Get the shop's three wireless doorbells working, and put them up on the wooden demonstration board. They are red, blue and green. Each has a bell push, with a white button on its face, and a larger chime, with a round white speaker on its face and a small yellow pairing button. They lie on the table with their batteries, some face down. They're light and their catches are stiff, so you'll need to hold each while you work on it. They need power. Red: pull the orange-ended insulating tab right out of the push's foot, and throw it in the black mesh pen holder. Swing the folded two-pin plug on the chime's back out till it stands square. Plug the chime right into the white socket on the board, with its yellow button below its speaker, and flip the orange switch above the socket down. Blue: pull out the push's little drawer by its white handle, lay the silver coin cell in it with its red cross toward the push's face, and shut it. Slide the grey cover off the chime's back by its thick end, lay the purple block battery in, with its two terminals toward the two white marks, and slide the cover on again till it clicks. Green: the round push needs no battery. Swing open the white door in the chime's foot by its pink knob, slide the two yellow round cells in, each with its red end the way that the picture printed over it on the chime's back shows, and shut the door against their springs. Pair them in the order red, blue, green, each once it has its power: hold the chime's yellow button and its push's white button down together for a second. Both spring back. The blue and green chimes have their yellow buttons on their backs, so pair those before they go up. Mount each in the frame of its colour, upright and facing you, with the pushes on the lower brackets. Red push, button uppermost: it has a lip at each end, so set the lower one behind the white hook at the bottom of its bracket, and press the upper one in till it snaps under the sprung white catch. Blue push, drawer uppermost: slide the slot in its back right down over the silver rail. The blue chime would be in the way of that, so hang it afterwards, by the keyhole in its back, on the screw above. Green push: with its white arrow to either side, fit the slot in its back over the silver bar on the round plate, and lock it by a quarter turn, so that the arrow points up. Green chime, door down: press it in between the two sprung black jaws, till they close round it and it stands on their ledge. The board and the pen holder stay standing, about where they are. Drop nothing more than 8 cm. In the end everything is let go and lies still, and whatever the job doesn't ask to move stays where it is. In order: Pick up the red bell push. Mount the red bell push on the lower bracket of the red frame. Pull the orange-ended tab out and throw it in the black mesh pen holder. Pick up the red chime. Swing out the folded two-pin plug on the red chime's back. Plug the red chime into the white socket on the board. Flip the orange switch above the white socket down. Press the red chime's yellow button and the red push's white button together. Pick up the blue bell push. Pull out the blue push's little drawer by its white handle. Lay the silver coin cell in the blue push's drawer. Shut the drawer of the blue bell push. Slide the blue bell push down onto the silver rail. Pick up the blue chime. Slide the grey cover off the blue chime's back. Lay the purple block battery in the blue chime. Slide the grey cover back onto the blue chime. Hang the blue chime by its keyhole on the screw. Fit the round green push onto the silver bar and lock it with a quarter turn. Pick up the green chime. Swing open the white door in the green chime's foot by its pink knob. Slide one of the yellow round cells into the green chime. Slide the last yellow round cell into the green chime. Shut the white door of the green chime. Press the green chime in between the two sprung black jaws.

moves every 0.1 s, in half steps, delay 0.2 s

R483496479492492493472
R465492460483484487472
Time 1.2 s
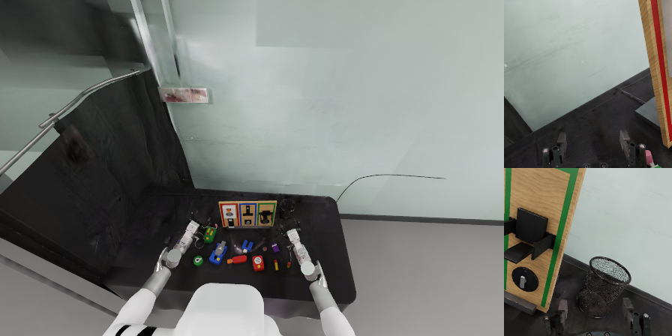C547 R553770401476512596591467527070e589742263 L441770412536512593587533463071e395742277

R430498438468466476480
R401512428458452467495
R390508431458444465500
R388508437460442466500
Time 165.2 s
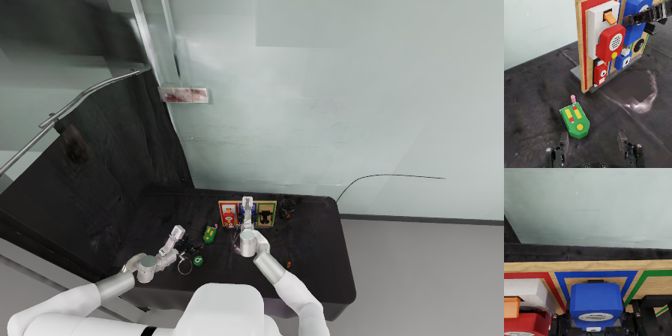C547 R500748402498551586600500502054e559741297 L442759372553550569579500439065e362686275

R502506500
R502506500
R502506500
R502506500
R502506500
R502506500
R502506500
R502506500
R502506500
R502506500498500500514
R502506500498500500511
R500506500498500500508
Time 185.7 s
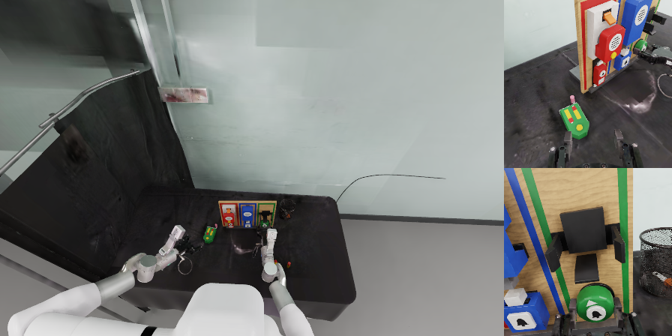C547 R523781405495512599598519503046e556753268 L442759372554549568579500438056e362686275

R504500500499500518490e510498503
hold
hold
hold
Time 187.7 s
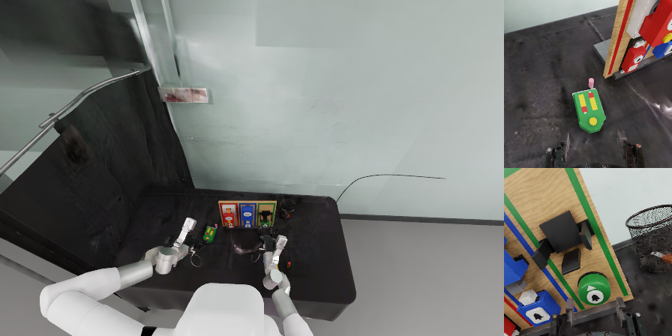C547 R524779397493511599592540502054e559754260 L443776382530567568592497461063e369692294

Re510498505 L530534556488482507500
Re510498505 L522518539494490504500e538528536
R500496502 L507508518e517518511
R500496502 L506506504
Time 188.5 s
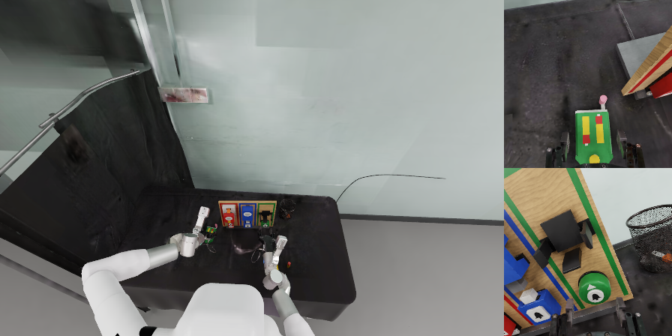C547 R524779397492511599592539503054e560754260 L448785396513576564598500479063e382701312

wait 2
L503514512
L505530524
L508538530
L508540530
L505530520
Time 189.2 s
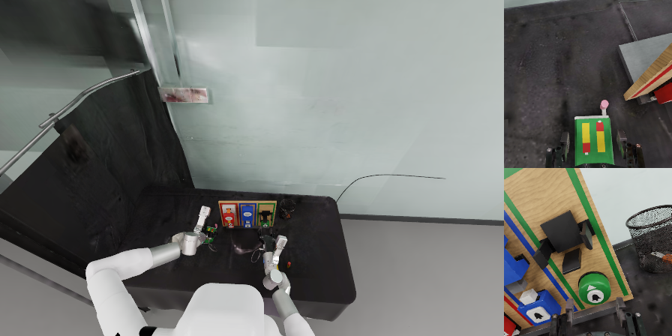C547 R524779397492511599592540503054e560754260 L449789399513576564598500479063e384702314

L503520512
L502510504500502500473
L502504500500502500473
L500502498500500500481
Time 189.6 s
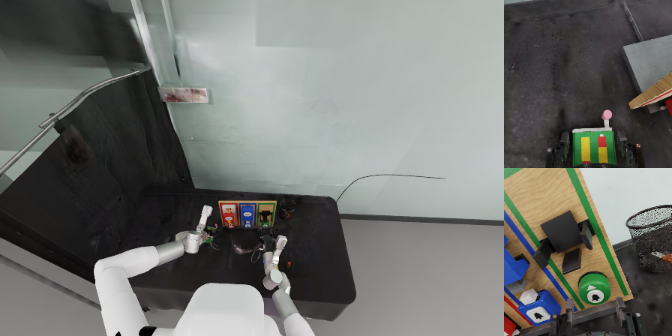C547 R524779397492511599592540503054e560754260 L450794403513576564598500479060e388705316

L500502500500500500485
L500502500500500500486
L500502498500500500485
L500488498
L500474498
L498448502
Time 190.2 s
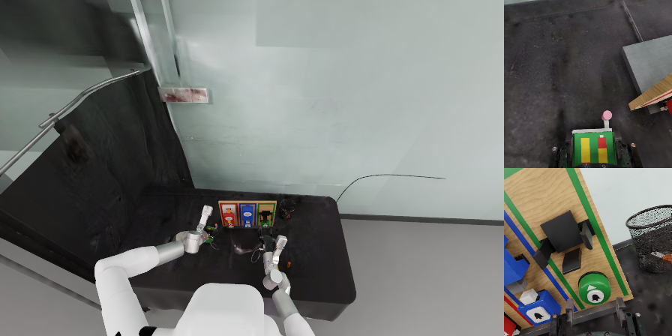C547 R524779397492511599592540503054e560754260 L450794403514576563598500479052e388705316

L498432508
L501450510
L500476508
L498494502
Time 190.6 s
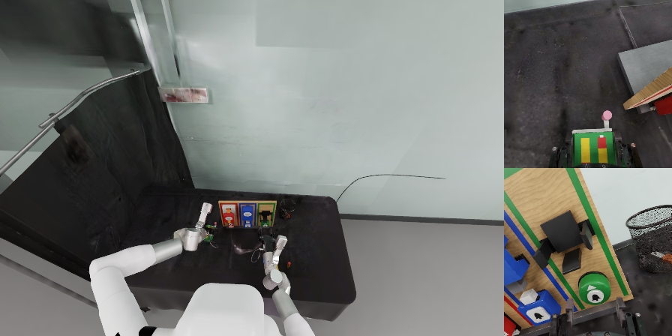C547 R524779397492511599592540503054e560754260 L450786402514576563598500479052e386702315

L498494502
L498494502
L498496502
hold
hold
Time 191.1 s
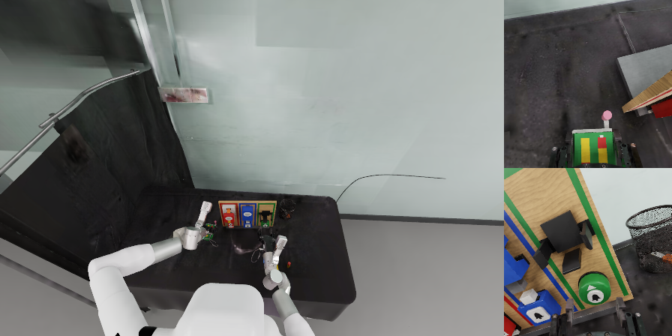C547 R524779397492511599592540503054e560754260 L450784403514576563598500479052e385701315

hold
hold
R495486478499492488468 L513478491502512502490
R489470457497482476468 L525456484502524504490
R478462431495462456478 L556446464508550507490
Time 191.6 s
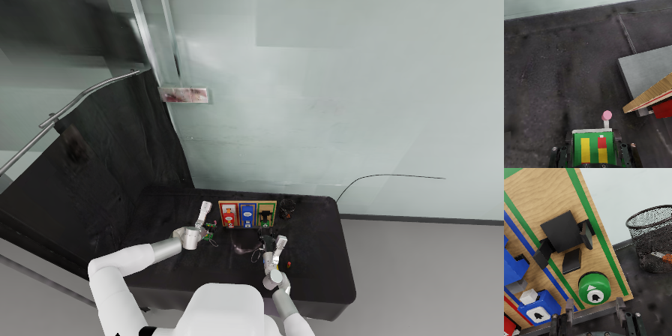C547 R524779397492511599592538503049e562753260 L450784402514576563597501477052e385700315

R467460420496448440494 L579448447517572509490
R465462420502442436500 L590462432521578509490
R461464424506440438500 L586472435525576510490
R462466430512438441500 L588480434531576508490
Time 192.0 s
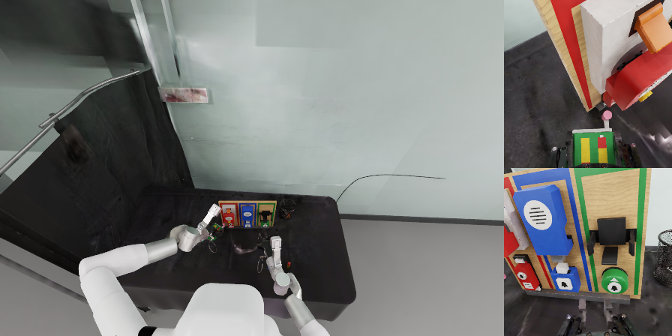C547 R518771384469520593595507530023e579747255 L464773395535572560581509442052e381695313

R460464434519436445500 L588482434534574506490e498502498
R462472440521438449500 L582488435536568504490e502510500
R461474448523438454500 L582492437538562500490
R468484470518456469500 L561500450528544500490
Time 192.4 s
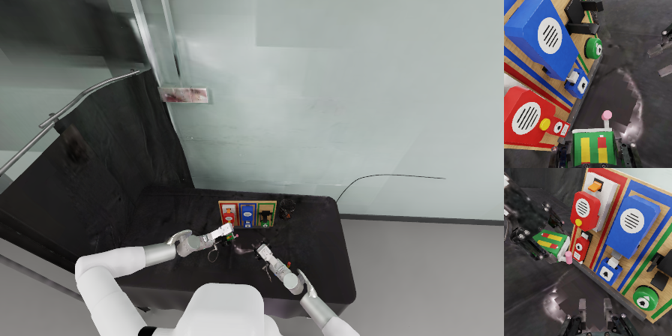C547 R510765369441531575567467566023e598734259 L482768382562561550538532413052e380692313

R477492489513474481500 L538504466516528499490
R486498495506488494500 L517504485508512500490
L506506494
L502506496
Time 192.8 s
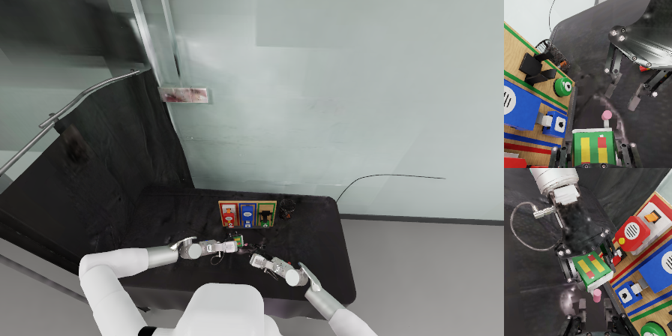C547 R503762362429536560538448576023e603728264 L493766374575552541514548414052e382694314

L502504496
L502504496
hold
hold
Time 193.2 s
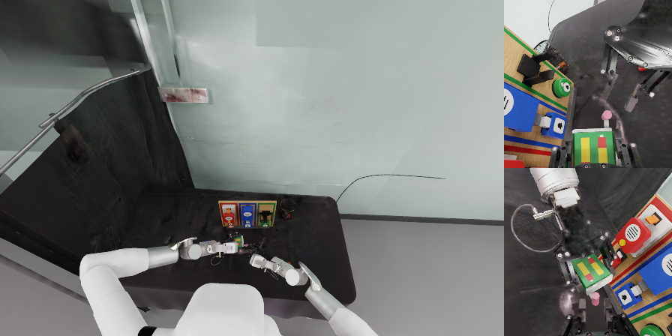C547 R503762363428536560538448576023e603728265 L493766374575552541514549414052e382694314

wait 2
R485510515
R470518530
R472510526
R483502515
R494500506502500498484
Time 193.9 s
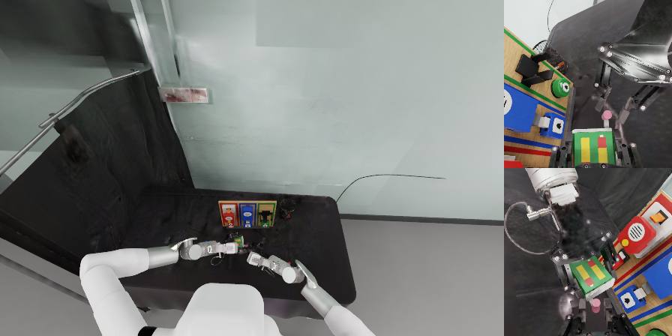C547 R500765366428536560538448577023e600731267 L494767373575552541513549414052e382694314

R498500502500500498484
R500498502500500500490
hold
hold
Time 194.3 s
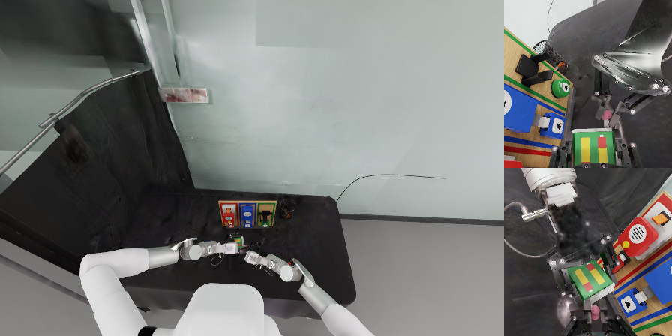C547 R499765367429536560538448576010e599732269 L494767373575552541513549414052e382694314

hold
R502496502500498498504 L500500500500502500490
R506494504500496498500 L500500500500504502490
R513490509500492496500 L498500500500506504490
R519486515500490494500 L498500502500506504490
R524480525500488492500 L496500502502508506490
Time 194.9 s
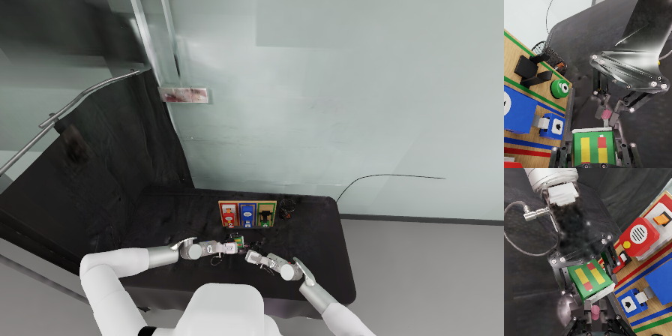C547 R499765367428538558535448578010e599731270 L494767373576552540512549413052e382693314

R526476532499488490500 L494502502502510508490
R525472545501488490490 L492504500500512508490
R523468553501486488490 L492508498500514508490
R518468557501488488504 L492512495501514510490
